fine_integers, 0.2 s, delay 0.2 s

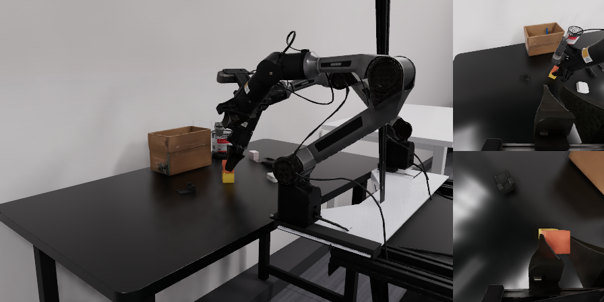R 337 148 50, 25 28 -93, 74 -68 0, 32. L 221 270 217, 73 -17 -66, -22 -97 0, 24. Camera -480 1046 392, 66 -72 -24, -73 -68 1
33694,14828,5017,-26928,-11798,-5248,3188,22079,26959,21651,27654,-3124,12439,2397

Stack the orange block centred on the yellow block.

33698,14835,4995,-26922,-11796,-5258,5328,22085,26952,21662,27653,-3126,12441,2440
